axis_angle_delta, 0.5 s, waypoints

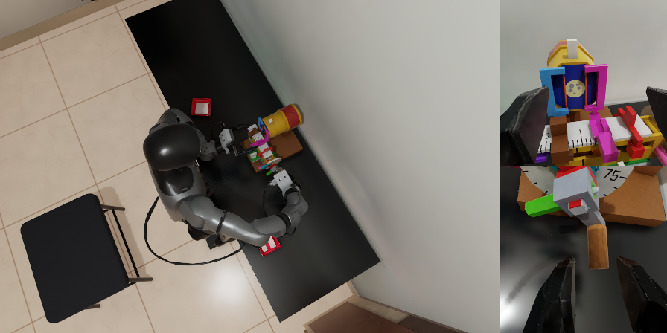R 331 -115 77, 17 70 -69, 97 2 26, 33. L 274 52 193, 99 -13 5, -13 -99 0, 79. Camera 87 -322 1257, 12 25 -96, 90 -44 0

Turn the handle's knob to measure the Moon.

right position: -0.5 -1.5 1.8; rotation: 0.99 0.01 0.14 0.5; gripper: 3.4
left position: -1.9 0.1 0.7; rotation: 0.07 -0.15 -0.99 2.8; gripper: 7.9
